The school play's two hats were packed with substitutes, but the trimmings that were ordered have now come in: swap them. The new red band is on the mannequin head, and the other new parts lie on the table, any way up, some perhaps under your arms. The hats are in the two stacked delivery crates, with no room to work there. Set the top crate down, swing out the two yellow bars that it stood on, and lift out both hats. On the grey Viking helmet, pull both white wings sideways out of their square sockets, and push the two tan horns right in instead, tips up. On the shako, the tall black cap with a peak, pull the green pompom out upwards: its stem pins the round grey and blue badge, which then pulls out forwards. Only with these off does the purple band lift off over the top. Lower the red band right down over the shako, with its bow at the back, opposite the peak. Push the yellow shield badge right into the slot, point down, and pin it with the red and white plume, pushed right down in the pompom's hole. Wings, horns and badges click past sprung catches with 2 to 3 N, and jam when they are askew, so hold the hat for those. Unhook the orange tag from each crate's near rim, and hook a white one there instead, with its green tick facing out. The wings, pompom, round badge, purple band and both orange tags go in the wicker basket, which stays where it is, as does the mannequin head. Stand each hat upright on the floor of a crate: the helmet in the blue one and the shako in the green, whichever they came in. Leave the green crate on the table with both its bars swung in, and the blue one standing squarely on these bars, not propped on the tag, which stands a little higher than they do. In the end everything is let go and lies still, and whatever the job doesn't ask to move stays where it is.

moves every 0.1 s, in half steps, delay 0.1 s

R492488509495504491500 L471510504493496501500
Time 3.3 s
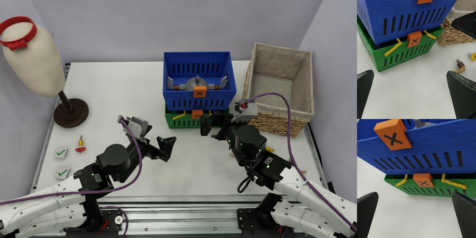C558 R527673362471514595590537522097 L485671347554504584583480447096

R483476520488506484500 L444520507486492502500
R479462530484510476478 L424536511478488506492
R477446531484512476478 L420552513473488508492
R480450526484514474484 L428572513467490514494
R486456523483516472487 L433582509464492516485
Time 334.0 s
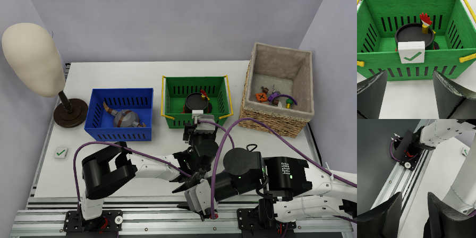C558 R495657288409535477464461585034 L515692367502505600600501498060

L406484458487494485500
L406510464483498493500
L404520471482500495500
L436510477486502494500
L437506484486502491500
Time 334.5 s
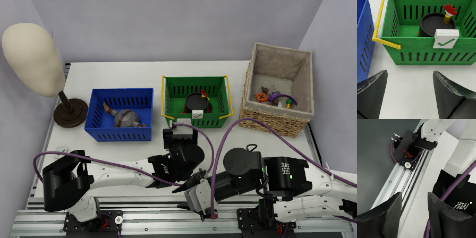C558 R495657288409535477464461585034 L498690358500515599600498500060

L433506488486502491500
L414514488483502493500
L434504492488502492500
L438500494488502489500
L437506492486504491500
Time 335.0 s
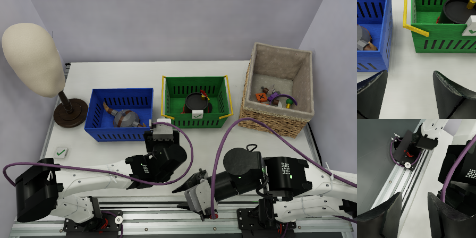C558 R495657288409535477464461585034 L484693356500524597600498501060

L418516490483504493500
L440506492489504494500
L442502493489504494500
L441506494488506495500
L421514493485506498500
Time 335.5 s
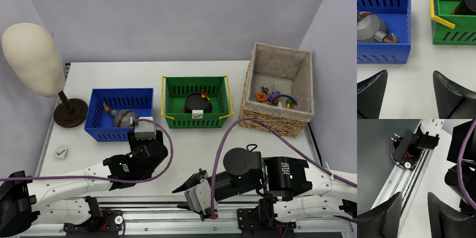C558 R495657288409535477464461585034 L471695354500533594600497501060

L441506494490506495500
L446502494490510495500
L445508496489512499500
L424514496486510502500
L448504496490510501500
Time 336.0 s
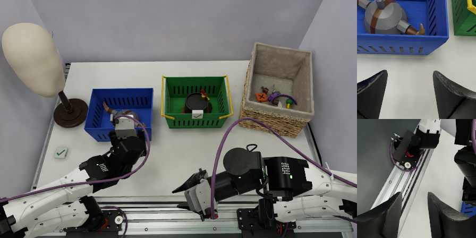C558 R495657288409535477464461585034 L455697353498542591600496504060

L455508495489514502500
L453516496486516505500
L435524499481514506500
L424524499481514506500
L432518499481518503500
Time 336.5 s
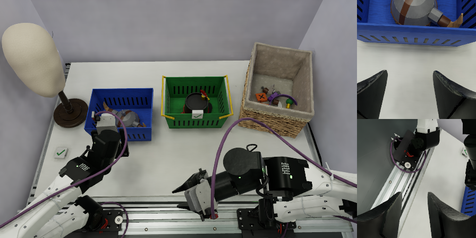C558 R495657288409535477464461585034 L439701352495553584600499507060

L448518501484522503500
L449514503486524502500
L449508506489526499500
L451498509494524500500
L448492514497526500500
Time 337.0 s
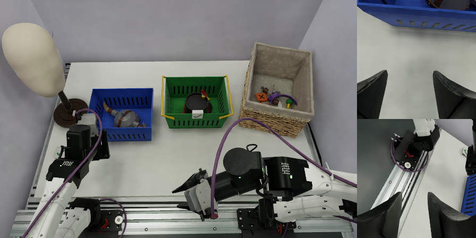C558 R495657288409535477464461585034 L422707349493567574600500510060

L446482521500528500500
L436476528501528501500
L426474531504526504500
L426476534505528506500
L422478533505526506500
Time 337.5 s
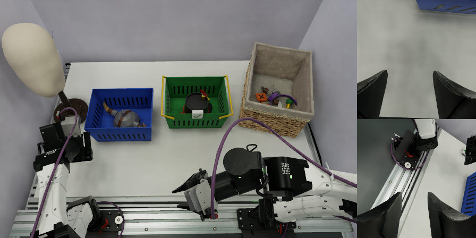C558 R495657288409535477464461585034 L407712346497578562600497509060

L444474534509524508500
L440476535512524511500
L433482533509524510500
L413490532504520510500
L426486534508516512500
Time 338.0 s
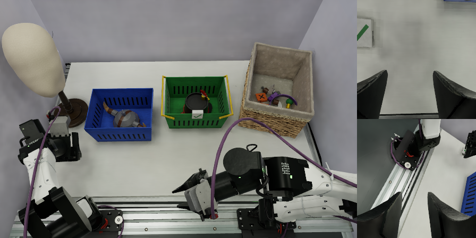C558 R495657288409535477464461585034 L396716346502584554600494504060

L433492533509518513500
L439494533511518512500
L430496536509514510500
L430498536508514512500
L446490535512514513500
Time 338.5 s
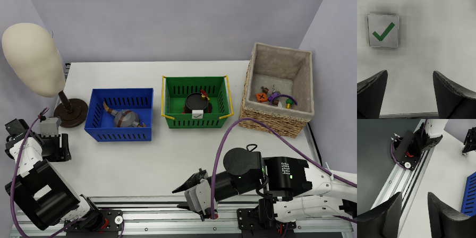C558 R495657288409535477464461585034 L385721345505588547600494502060

L455488537515512514500
L461490538518510514500
L460492539518508514500
L457492542518508514500
L458492543518508514500
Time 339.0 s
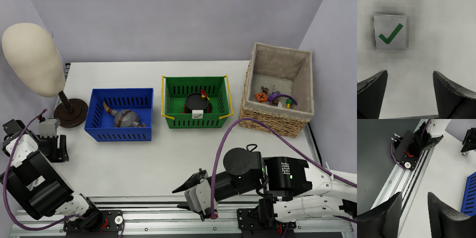C558 R495657288409535477464461585034 L382724345507590544600493499060

L458492543518508514500
L458490543519508515500
L457484542520506517500
L459480542520506517500
L462478539519506515500
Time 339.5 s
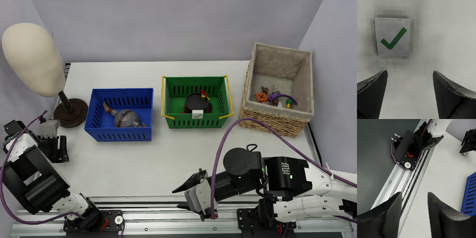C558 R495657288409535477464461585034 L381728346508590543600492499060

L465478536519506515500
L465476536518506514500
L465476536519506515500
L468476534518506514500
L477482528515504511500
